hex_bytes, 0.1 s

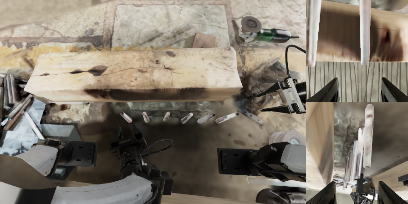R 343 461 125, -59 80 -5, 22 10 -97, 45. L -98 494 47, -23 55 80, -96 2 -29, 46. Camera 533, -2 96 27, 100 2 0

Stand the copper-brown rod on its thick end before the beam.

8008008008008008008897E48047F280080080086E
